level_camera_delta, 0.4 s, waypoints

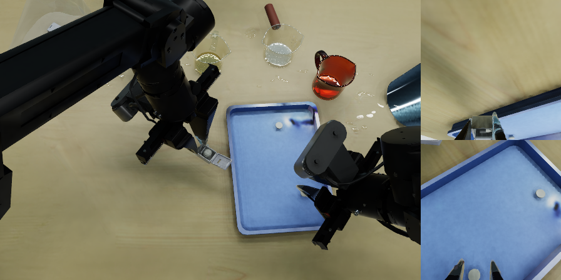R 167 669 224, -56 73 40, 58 0 82, 20. L 9 662 278, 33 91 -25, 58 2 82, 17. Camera 711, 4 92 40, 100 -4 0

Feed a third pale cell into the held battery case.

R504504495499498500501 L500500500500500500486
